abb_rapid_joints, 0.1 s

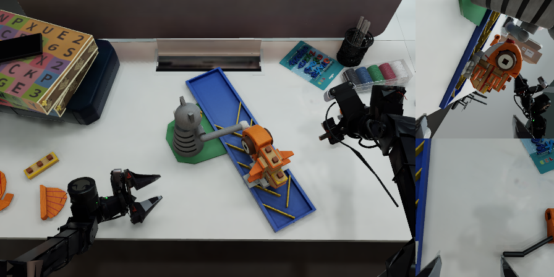R joints -7 98 87 -42 -19 -27, 455 -300 173, 57 26 -78, 43 -90 2, 45. L joints -2 85 24 33 56 -90, 308 150 94, 46 -84 -27, 50 -1 87, 66. Camera 5 1 938, 47 2 -88, 0 -100 -2
T_ROB_R: MoveAbsJ [-6.6,98.2,87.1,-41.7,-19.4,-26.5], vmax, fine, tool0;
T_ROB_R: g_MoveTo 45.0;
T_ROB_L: MoveAbsJ [-1.6,84.8,23.7,32.6,56.5,-89.8], vmax, fine, tool0;
T_ROB_L: g_MoveTo 65.5;

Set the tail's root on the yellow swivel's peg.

T_ROB_R: MoveAbsJ [-10.3,103.7,91.4,-41.3,-22.3,-30.4], vmax, fine, tool0;
T_ROB_R: g_MoveTo 45.3;
T_ROB_L: g_MoveTo 65.3;
